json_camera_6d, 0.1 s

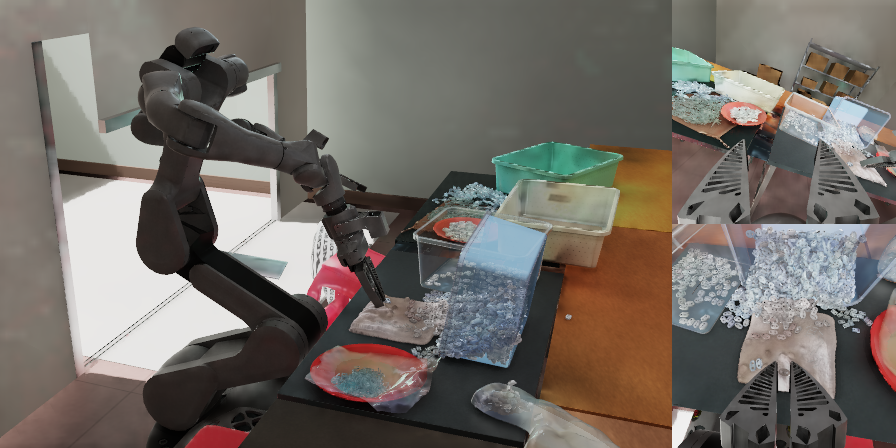R 102 178 1795, 42 88 22, -22 34 -92, 21. L 65 -104 2176, 87 45 -21, -23 0 -97, 119. Camera 827, 0 -94 -34
{"right": {"position": [0.102, 0.178, 1.795], "rotation": [0.882, -0.332, -0.335, -0.220, 0.337, -0.915], "gripper": 0.021}, "left": {"position": [0.065, -0.104, 2.176], "rotation": [0.436, -0.894, -0.105, -0.232, 0.001, -0.973], "gripper": 0.119}}

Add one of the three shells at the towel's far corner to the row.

{"right": {"position": [0.102, 0.172, 1.791], "rotation": [0.884, -0.329, -0.332, -0.219, 0.337, -0.916], "gripper": 0.031}, "left": {"position": [0.065, -0.104, 2.176], "rotation": [0.436, -0.894, -0.105, -0.232, 0.001, -0.973], "gripper": 0.119}}
